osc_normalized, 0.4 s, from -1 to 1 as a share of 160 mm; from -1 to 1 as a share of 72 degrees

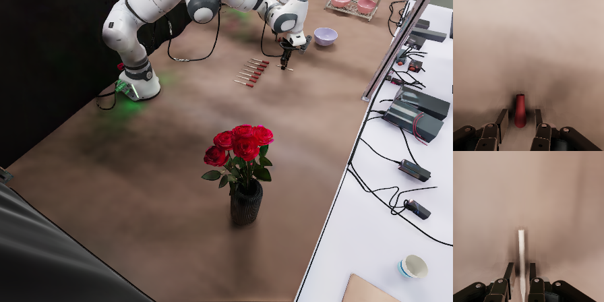R 527 5 15, -1 0 -100, 7 -100 0, 21. L 399 231 14, 0 0 -100, 98 19 0, 36. Camera 847 -1140 869, -29 48 -83, 86 51 0

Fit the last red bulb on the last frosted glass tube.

[0.003, 0.003, -0.001, 0.000, -0.002, 0.003, 0.52, 0.000, -0.003, -0.005, 0.000, 0.000, 0.000, 0.18]
